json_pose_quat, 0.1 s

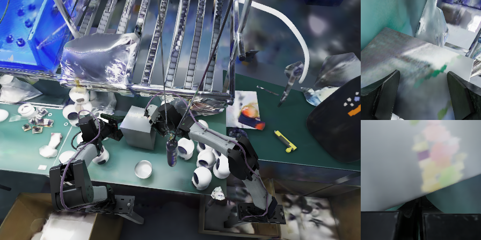R 335 166 123, 31 73 -61, 92 -39 0, 0. L 355 319 130, 82 -38 -43, 42 -10 90, 72. Camera -134 26 983, 53 2 -85, 5 -100 1
{"right": {"position": [0.335, 0.166, 0.123], "rotation": [0.245, -0.748, -0.495, -0.369], "gripper": 0.000}, "left": {"position": [0.355, 0.319, 0.130], "rotation": [0.463, 0.691, 0.487, 0.269], "gripper": 0.072}}

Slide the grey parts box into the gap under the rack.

{"right": {"position": [0.338, 0.214, 0.142], "rotation": [0.289, -0.718, -0.478, -0.417]}, "left": {"position": [0.347, 0.298, 0.141], "rotation": [0.521, 0.698, 0.446, 0.207], "gripper": 0.071}}
